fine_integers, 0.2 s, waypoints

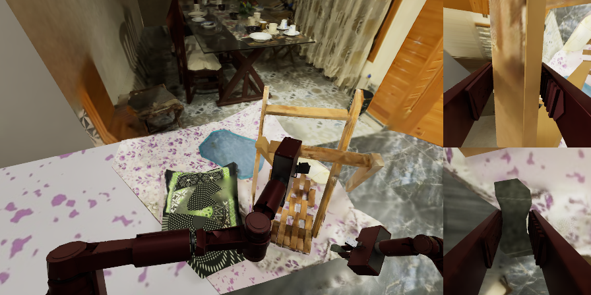R 551 -455 59, 27 25 -93, 76 -65 5, 24. L 698 -211 472, 85 -50 -16, -19 0 -98, 39. Base. Camera 257 2 922, 71 1 -70, 0 -100 -2
55117,-45508,5945,-27001,-12646,-5364,2427,69779,-21054,47245,-10881,17123,-15315,3911,0,0,0

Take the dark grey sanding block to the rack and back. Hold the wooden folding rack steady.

54909,-46791,4214,-26408,-13396,-4538,0,69777,-21038,47242,-11072,17133,-15234,2835,-26,1,1
